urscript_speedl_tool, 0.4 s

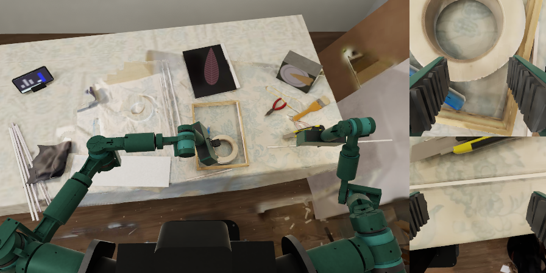R 438 1072 436, 0 97 22, 100 1 -3, 80. L 41 1088 406, 33 94 10, 30 -1 -96, 47. Camera 1155, 1 92 40, 100 -1 0

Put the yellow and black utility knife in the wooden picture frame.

speedl(in_tool([0.000, 0.000, 0.000, 0.00, 0.00, 0.00]), a=5) # right
rq_move(0) # right
speedl(in_tool([-0.151, 0.107, -0.044, -0.02, -0.13, 0.07]), a=5) # left
rq_move(106) # left
